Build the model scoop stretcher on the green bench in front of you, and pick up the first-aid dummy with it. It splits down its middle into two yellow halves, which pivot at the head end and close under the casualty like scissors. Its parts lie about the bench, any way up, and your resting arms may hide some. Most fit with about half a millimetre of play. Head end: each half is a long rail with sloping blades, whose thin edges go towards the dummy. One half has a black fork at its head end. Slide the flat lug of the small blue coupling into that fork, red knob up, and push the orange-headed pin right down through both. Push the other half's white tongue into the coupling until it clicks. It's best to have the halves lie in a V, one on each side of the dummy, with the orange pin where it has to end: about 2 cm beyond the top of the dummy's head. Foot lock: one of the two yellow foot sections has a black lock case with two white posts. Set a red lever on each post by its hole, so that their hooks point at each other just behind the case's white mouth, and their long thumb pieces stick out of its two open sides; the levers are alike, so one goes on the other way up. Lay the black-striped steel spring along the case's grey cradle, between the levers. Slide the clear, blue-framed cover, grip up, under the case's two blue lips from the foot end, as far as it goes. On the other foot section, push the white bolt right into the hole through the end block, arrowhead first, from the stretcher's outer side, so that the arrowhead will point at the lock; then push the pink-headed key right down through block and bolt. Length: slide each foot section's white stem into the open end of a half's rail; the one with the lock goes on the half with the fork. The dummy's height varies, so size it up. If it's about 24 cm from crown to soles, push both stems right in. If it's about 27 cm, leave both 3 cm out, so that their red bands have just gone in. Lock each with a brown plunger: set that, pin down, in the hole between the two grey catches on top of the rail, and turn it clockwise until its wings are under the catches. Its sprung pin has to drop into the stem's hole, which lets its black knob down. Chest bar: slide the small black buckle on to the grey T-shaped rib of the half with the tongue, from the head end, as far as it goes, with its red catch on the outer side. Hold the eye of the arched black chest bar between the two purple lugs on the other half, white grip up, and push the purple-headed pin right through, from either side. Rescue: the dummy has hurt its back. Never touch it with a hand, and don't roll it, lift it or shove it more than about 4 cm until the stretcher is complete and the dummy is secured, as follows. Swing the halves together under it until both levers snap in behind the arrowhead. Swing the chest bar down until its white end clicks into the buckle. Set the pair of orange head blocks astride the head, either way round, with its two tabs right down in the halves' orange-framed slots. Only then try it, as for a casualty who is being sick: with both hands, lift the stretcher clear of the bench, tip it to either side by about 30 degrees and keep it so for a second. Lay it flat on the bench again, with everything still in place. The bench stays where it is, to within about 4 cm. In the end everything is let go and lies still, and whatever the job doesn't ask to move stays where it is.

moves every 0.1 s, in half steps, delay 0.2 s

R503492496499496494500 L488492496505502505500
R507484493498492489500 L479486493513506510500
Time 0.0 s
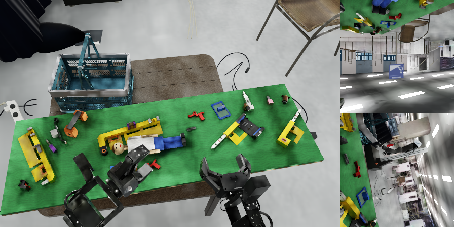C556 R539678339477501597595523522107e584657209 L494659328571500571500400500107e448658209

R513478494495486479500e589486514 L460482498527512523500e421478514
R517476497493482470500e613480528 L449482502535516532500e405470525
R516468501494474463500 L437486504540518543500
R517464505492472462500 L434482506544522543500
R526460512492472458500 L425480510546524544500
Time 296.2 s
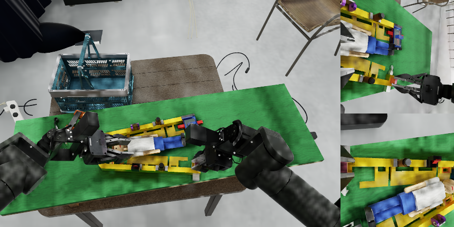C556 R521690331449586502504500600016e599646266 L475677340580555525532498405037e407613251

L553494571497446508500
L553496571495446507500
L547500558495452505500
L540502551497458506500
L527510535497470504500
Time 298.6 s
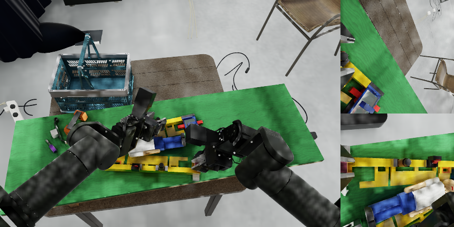C556 R521690331449586502504500600016e599646266 L494687371539564566586499449032e430623266

L500502500500502502485
L500502498500502502485
L500502498500500500485
hold
hold
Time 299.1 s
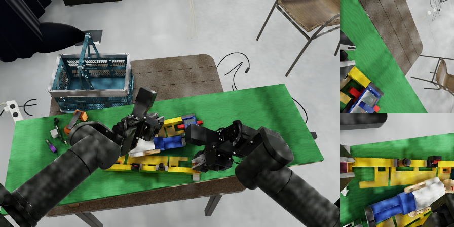C556 R521690331449586502504500600016e599646266 L495687371539564566586500449016e431623266

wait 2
R502500511500496500490 L503502494500504500490
R503500519500494500490 L506502491
R508500528500492498490 L506502489500506502490
R509500530500490498490 L508502489498506500490
R511500534500490498490 L508502487498508500490
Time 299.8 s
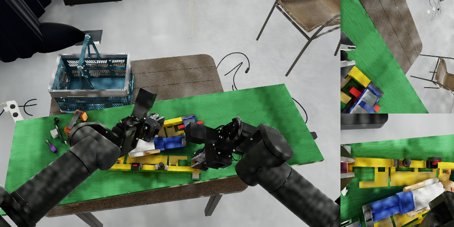C556 R521690332449586500500501600016e599645268 L495687370540564566586500448016e430623266

R511500534500490498490 L510502485500508500490
R511500534502492498490 L510502485500508500490
R509500534502492500490 L510502485500508500490
R507500533500490500490 L508502485500508500490
R507500533500492498490 L508502485498508500490
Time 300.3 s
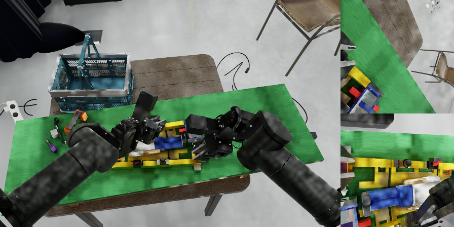C556 R522690339449586495490500600016e597641273 L496687368543564564583500444016e429622265

R506500525 L508502489
R506500523502496498490 L512502488
R505500521500494500490 L510502487500506500490
R505500521 L510502487500506500490
R504500515 L510502489
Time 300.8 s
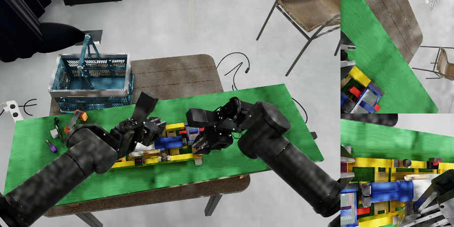C556 R523690344450586491483501599016e596639277 L496687366545564562581500441016e427622265

R504500511 L511502492
R505500507 L509502493
R505500507 L509502493
R504500503 L506502499498500500490
R505500497502504498490 L506502503498496500490
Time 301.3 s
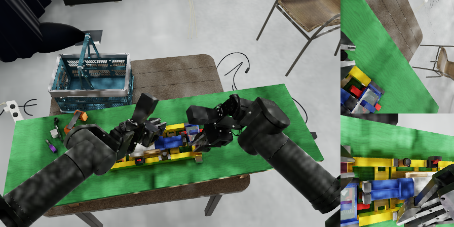C556 R523690345450586490482501598016e595638278 L497687365546564562580500440016e427622265

R503500492502506498490 L503502509498494500490
R504500488 L500502510500494500490
R503500492 L499502508
R505502497 L497502504
R506502501 L496502501
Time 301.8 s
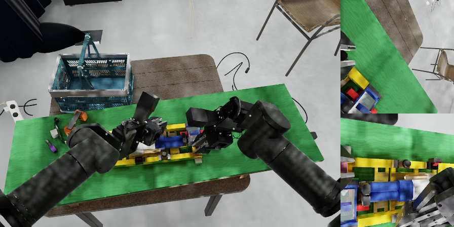C556 R523689344450586492484500599016e596639277 L497687367544564563582500443016e428622265

R506502501 L496502501
R506502501 L496502501
R506502501 L496500501
R506502501 L496500501
R504502501 L496502501
R504502501 L496502501
L496502501
L496502501
L496502501
L496500501
L496500501
R504500503500504500490 L502500500500504500490
R505500507 L507502497500510500490
R503500509500506500490 L509502495500514500490
R502500511 L511502492500514502490
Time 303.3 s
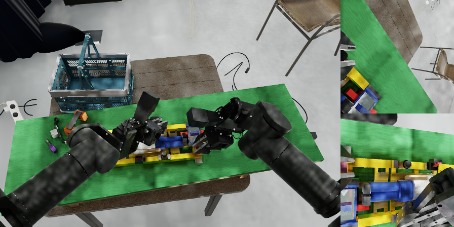C556 R523690344450586492486500599016e596639277 L498687367545564562581499441016e429622265

R499498508 L509502493500508502490
R499498506 L507502495
R499498504 L507502495
R499498504 L507502495
R497498506 L507502495
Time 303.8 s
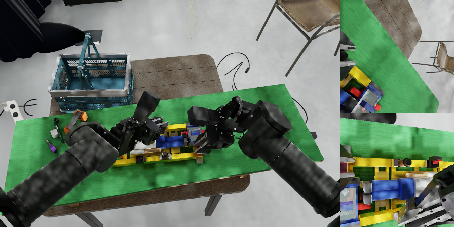C556 R524690344450586493488501599016e596639277 L498687366549564560577501436016e428621266

R497498506 L507502495
R499500504 L507502495
R499500504 L507502495
R497498504 L507502495
R497498504 L507502497
R499498504 L505502497
R497498504 L503500496
R497498504
R497498504
R497500504
R497498504
R497498504
R497498504
R500500502502500500525 L502502498498500500525
R500500500500500500525 L502502498498500500525
R504490499500500500521 L497492495500500498521
R504478499500500502506 L486478498502500498506
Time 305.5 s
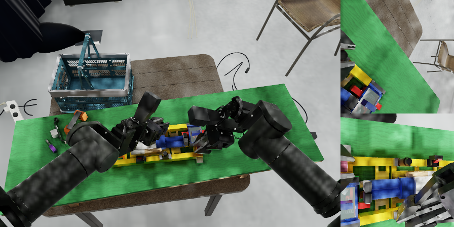C556 R524690345450586493488501599026e596639277 L499688365549565558577500436026e428621266

R508462501 L476466496
R510456502 L475456494
R510450504 L474448498
R508448503 L476448498
R502464502 L481462505
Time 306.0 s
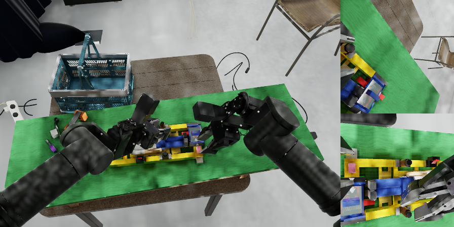C556 R527684345450586493489502599039e599638277 L498684361551565556575498434039e424620264

R498484502 L488478510
R494494499 L490488511
R496494499 L492488511
R496494499 L490490513
R494494499 L490490513
R494494499 L490488513
R494494499 L492488513
R494494499 L490488513
R494494499 L490488513
R496496499 L492488513
R496498499 L492490513
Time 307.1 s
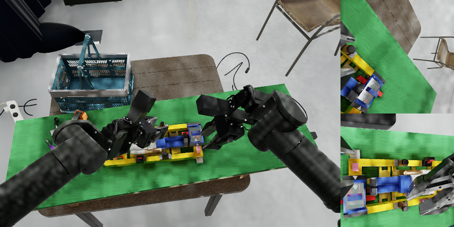C556 R528679345450586493489501599039e600636278 L496679359551565557575498434039e420618263

L490490513
L490488513
L492488511
L492488511
L492490513
L490490513
L490490513
L492490511
L492488511
L478480509502490500500
L465472506500484502500
L434474510496470501508
L409480512492460501508
L385488512490454500511
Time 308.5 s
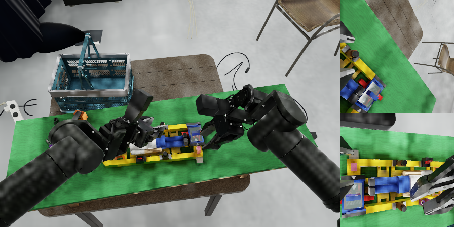C556 R528678345449586493488501599039e600636278 L492677359545567559580498441040e419617261

L372490514488452502507
L364494515488452502509
L361494518489452502506
L360498516489452502509
L362498514489454502507
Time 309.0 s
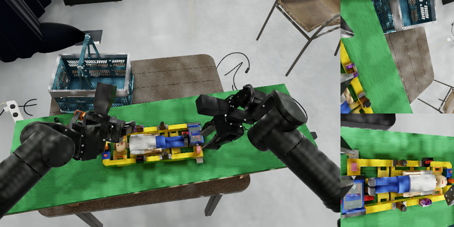C556 R528678345449586493488501599039e600636278 L465677360520575563597494476054e413616256

L362500514489454502505
L360500514489454502500e500502498
L362500514489452502500e509502508
L370502514490450500500
L391504513490452500500
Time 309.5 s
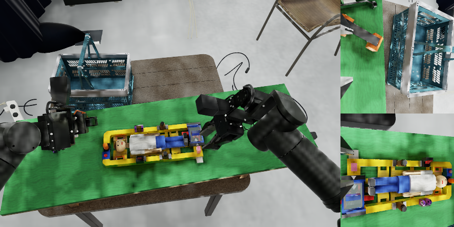C556 R528678345449586493488501599039e600636278 L432679362494582557599496516062e411616255

L404500515489456502500
L437502516494470501500
L459504518498480500500
L476500512500488500500
L487494508
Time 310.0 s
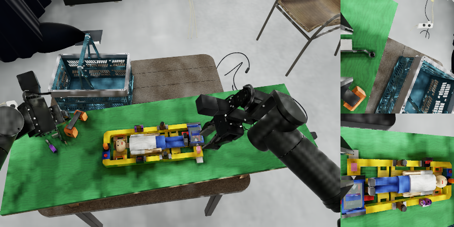C556 R528678345449586493488501599039e600636278 L410683364477587543588500547062e416615261

L491490505
L491492503
L491492503
L489494502
L489494502
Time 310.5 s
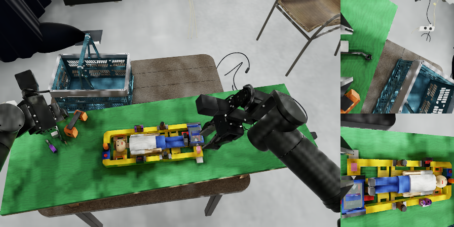C556 R528678345449586493488501599039e600636278 L409683365476587542587500550062e418614263

L489492502
L489492502
L489494502
L489494502
L489494502
L489494502
L480510509502496502465
L471528514502496502465
L477538517502498502475
L481534519502498502492
L485526516
L488516514
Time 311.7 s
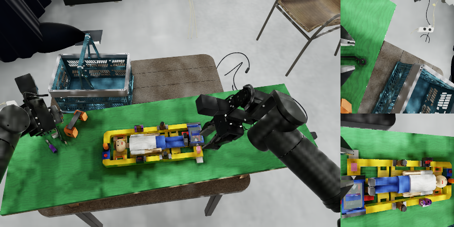C556 R528678345449586493488501599039e600636278 L405689368474587543586500550029e422614266

L492504509500498500472
L495496505500498502472
L495494503502498500483
L496496501
L494498501
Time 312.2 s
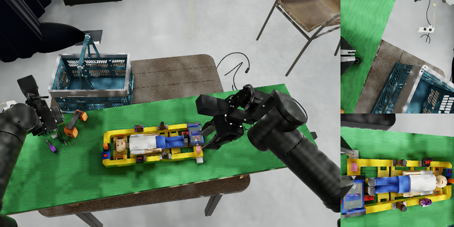C556 R528678345449586493488501599039e600636278 L405693370474587543586501551003e428612270

L492496501
L492496501
L494496501
L494496501
L494496501
L494496501
L494496501
L494498501
L496498499
hold
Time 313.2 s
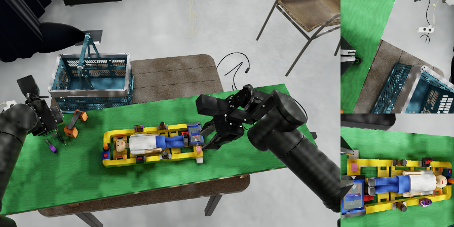C556 R528678345449586493488501599039e600636278 L404693370474586543586501551003e427613270

hold
hold
hold
L500478500
L502458500
L516432490
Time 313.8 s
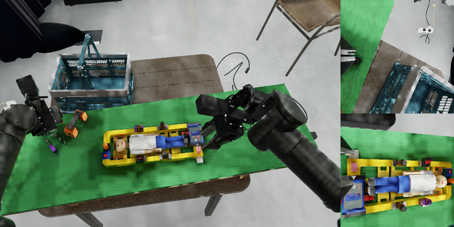C556 R528678345449586493488501599039e600636278 L404692369474586543586501552003e426613269

L529418480
L562436457
L585462439
L601500427
L599520427502504500498
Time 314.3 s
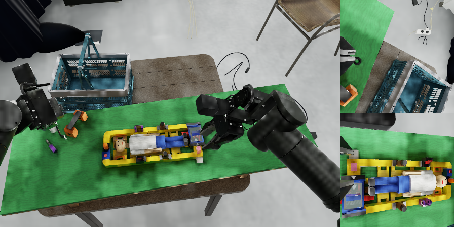C556 R528678345449586493488501599039e600636278 L413675364473586543585501552003e416615260

L578550444
L553572460
L526568478
L516556488
L505530497
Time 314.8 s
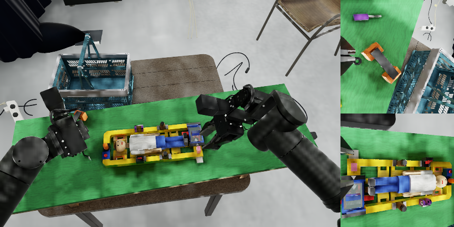C556 R528678345449586493488501599039e600636278 L431683351473585544586500551003e414626249

L504512499
L504502501
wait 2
L502508500
L502514500
L504516499
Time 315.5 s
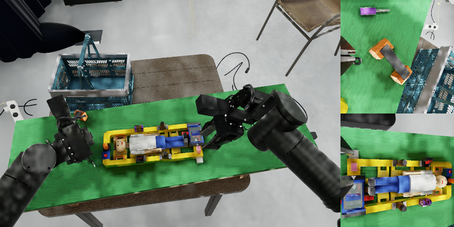C556 R528678345449586493488501599039e600636278 L432689350473586544586500551003e415628248

L504516499
L504514501
L502510498
L502506498
hold
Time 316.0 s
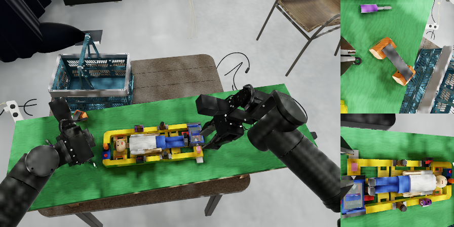C556 R528678345449586493488501599039e600636278 L432691350473586544586500551003e416629248

hold
hold
L502502500498500500525
L502500500498500500525
L502498500500500500520
L500498500500500500506
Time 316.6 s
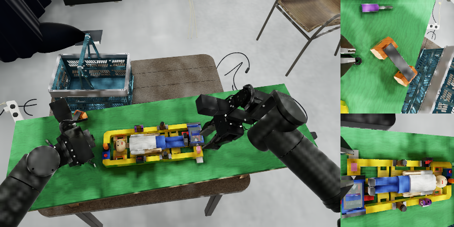C556 R528678345449586493488501599039e600636278 L432692350473586544586501551014e416629248

L500500500
hold
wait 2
L503490496
L505480493
L506466491
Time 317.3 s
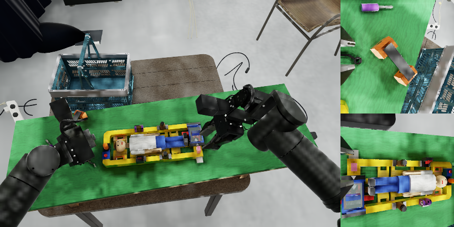C556 R528678345449586493488501599039e600636278 L432692350473586543586501551027e416629249

L504458488
L506454489
L506452489
L503470494
L498488500
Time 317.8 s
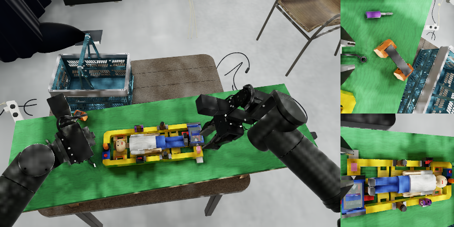C556 R528678345449586493488501599039e600636278 L434683347473586543586501551027e413627247

hold
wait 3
L500490498502508498500
L501482496504516499500
L495482493509530497512
L493488493511542498512
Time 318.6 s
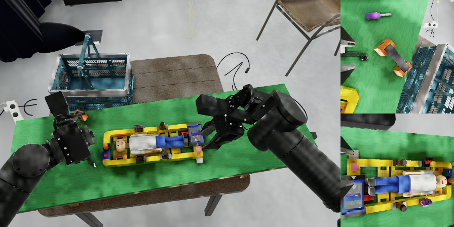C556 R528678345449586493488501599039e600636278 L435680346476586545588500547027e411626245

L482496487512550500517
L482500485512556498511
L477504482512558498514
L476506484514556500510
L477510482512556500514
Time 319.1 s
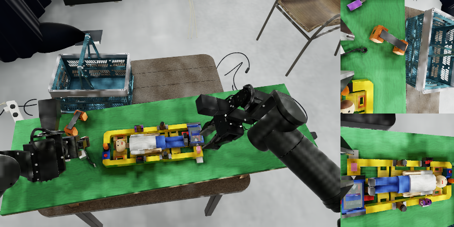C556 R528678345449586493488501599039e600636278 L434678344503580560600492505047e401618237

L480512483512556498509
L478510484512556498506
L480514483512556498500
L482516487512556498500
L484518487512556498500
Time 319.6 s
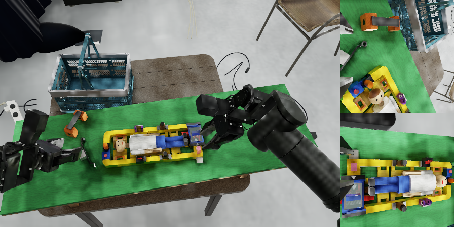C556 R528678345449586493488501599039e600636278 L431679340538571558587493452062e395611230

L489518492512550498500
L495518495511546498500
L504518501508532499500
L507516507506520499500
L510508504502510498500
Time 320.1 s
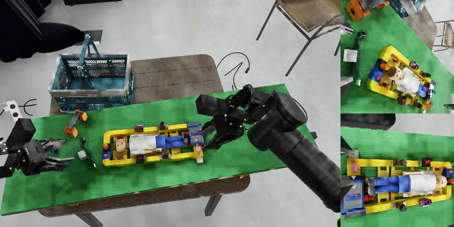C556 R528678345449586493488501599039e600636278 L428682337563565542556498418062e398614234

L504504503
hold
hold
L508520503500502500486
L513540506500500500486
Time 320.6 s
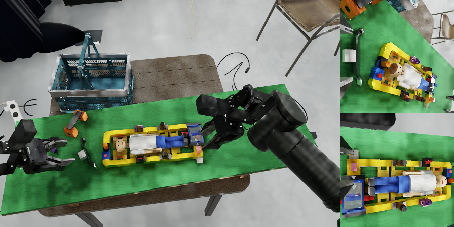C556 R528678345449586493488501599039e600636278 L429684338566564539551500414062e400616237

L523548510498500500490
L527544510
L527530510
L521522507
L512512504500500500460
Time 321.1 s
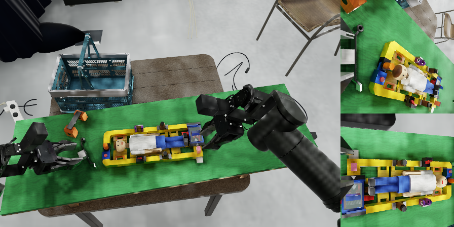C556 R528678345449586493488501599039e600636278 L432692340566564539551499414049e404620241

L506506501500500500460
L500504498500500500462
L500504498498500500478
L500504498498500500478
L502504498500500500478
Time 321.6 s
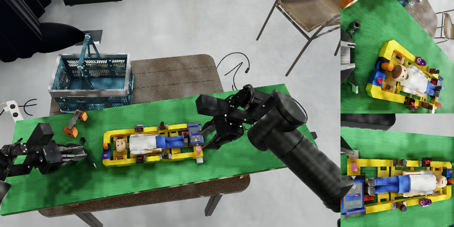C556 R528678345449586493488501599039e600636278 L434693341566564539551500414024e406622242

L502504498
L500504498
L500504498
L500504498
L500504498
L500504498
L500504498
L500504498
L500504498
L500502498
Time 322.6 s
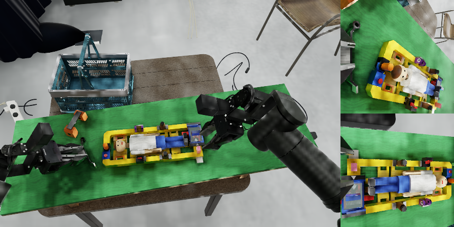C556 R528678345449586493488501599039e600636278 L434693342567563540551500414024e406621242

hold
L500502498
L500502498
L501484496500504502490
L501464496504506503490
L499454496515518508490
L499454496526528516490
L502460488533536521490
L503462482537542522490
L501468478539546524490
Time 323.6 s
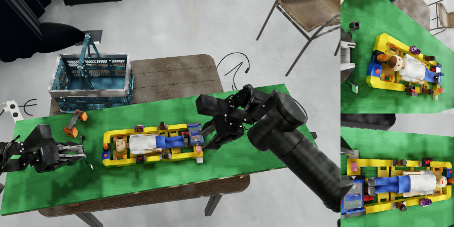C556 R528678345449586493488501599039e600636278 L435687339567565536537514408024e403618240

L501474478539546524490
L501478480541544525490
L501480480541544525490
L499482482539546524490
L498482486539546524490
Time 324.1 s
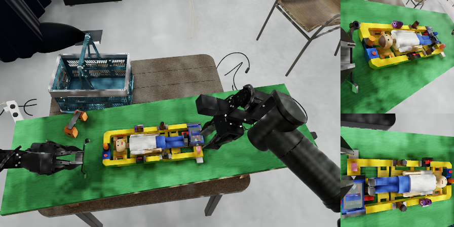C556 R528678345449586493488501599039e600636278 L437682332566568532491549413024e401616240

L503482494539544524490
L502482498539546524490
L501480504541546523490
L500480510541546523490
L502482512541546523490
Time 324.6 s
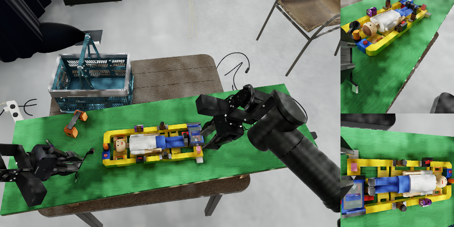C556 R528678345449586493488501599039e600636278 L436681328562573529446566447024e402613244

L503482517541546523490e499488506
L501486520539546524490
L500488522539546524490
L502490525539546524490
L498494524539546524490
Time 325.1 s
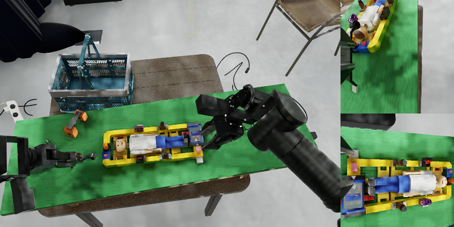C556 R528678345449586493488501599039e600636278 L436680331557576530420560499024e401609246

L496500526538546526490
L494504525538546526490
L494508525539546524490
L494512523537546524490
L496518515531538521490
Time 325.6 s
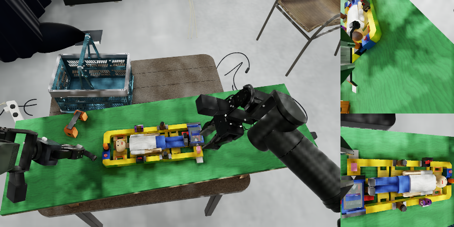C556 R528678345449586493488501599039e600636278 L435681338553577535420532551024e400607245

L496522512527532519490
L497530504516520513490
L496536499505508505490
L500522502
L500508500
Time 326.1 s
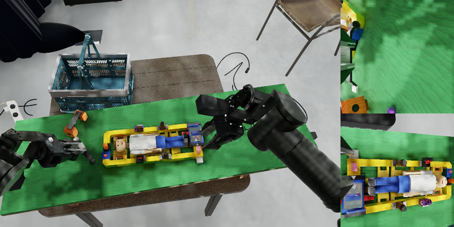C556 R528678345449586493488501599039e600636278 L434687342551577538436505576024e400609244

L500496502
L500496502
L499496504
L499496504
L497496504
L500496502
L500496502
L500496502
L497496504
L497496504
L498496502
L498496502
L500496502
L498496502
L497496504
L497502504
L497508504
L500512502
L500512500
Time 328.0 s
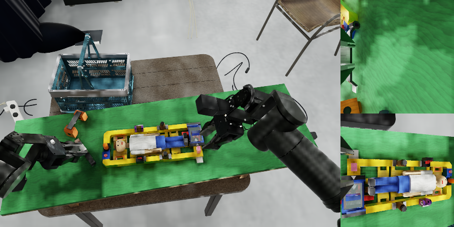C556 R528678345449586493488501599039e600636278 L434690342551577538436505577024e401610244

L500510500
L500506502
hold
hold
hold
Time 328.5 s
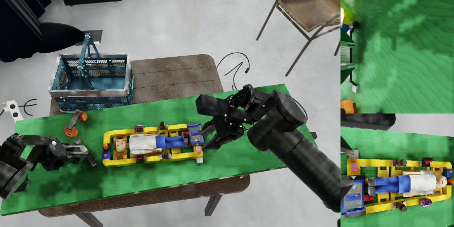C556 R528678345449586493488501599039e600636278 L434692342551577538436505577024e402611245

hold
L500502500500500502526
L500502500500500502526
L500500500500500500522
L502496500500500498507
L502496500
L500496502
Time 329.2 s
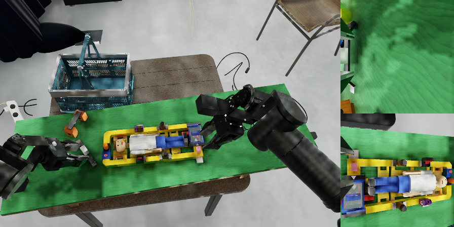C556 R528678345449586493488501599039e600636278 L434693342551577538436505577047e402611245

L500496502
L500496502
L496486499
L490478496
L483464493
L481454493
L481448495
